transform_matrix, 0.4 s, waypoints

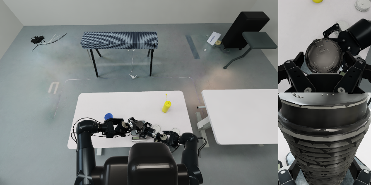R 349 -13 65, 45 78 -44, 87 -50 0, 84. L 347 -12 168, 28 -50 -82, -87 -49 0, 87. Camera 56 4 1252, 49 -1 -87, -2 -100 1
right matrix: 0.218 0.867 0.448 0.349 0.383 -0.499 0.778 -0.013 0.898 0.002 -0.440 0.065; gripper: 0.084
left matrix: 0.403 -0.870 0.284 0.347 -0.711 -0.493 -0.501 -0.012 0.576 0.000 -0.817 0.168; gripper: 0.087

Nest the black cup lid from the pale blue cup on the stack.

right matrix: 0.218 0.867 0.449 0.332 0.382 -0.499 0.778 -0.042 0.898 0.002 -0.440 0.075; gripper: 0.087
left matrix: 0.406 -0.869 0.284 0.322 -0.711 -0.495 -0.499 0.034 0.574 0.001 -0.819 0.195
